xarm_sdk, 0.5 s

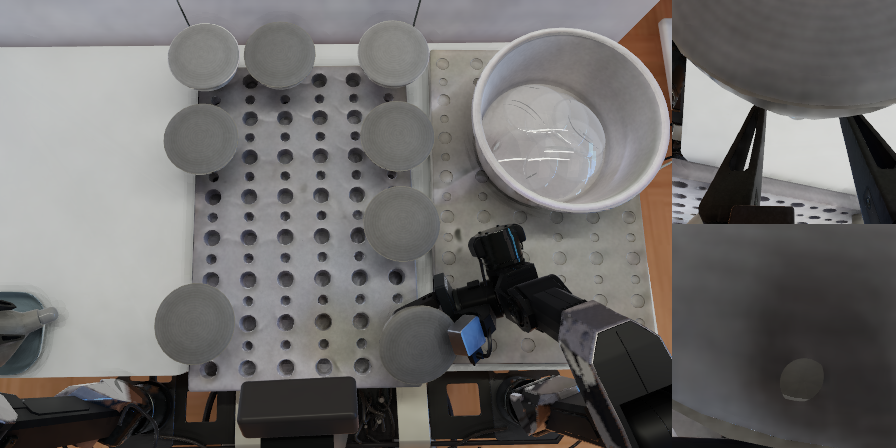R 132 -122 66, -24 91 -34, 84 37 41, 32. L 143 479 79, 3 -16 -99, 92 40 -4, 47. Camera 126 -9 868, 20 -1 -98, -2 -100 1
right.set_servo_cartesian([131.5, -122.2, 66.1, 130.1, -57.9, 159.0])
right.set_gripper_position(284)
left.set_servo_cartesian([142.5, 479.4, 78.7, -177.8, 9.0, 114.0])
left.set_gripper_position(407)

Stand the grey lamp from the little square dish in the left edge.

right.set_servo_cartesian([125.8, -125.5, 56.4, 130.9, -58.6, 158.2])
right.set_gripper_position(0)
left.set_servo_cartesian([144.7, 471.2, 45.5, -176.4, 8.4, 113.1])
left.set_gripper_position(404)
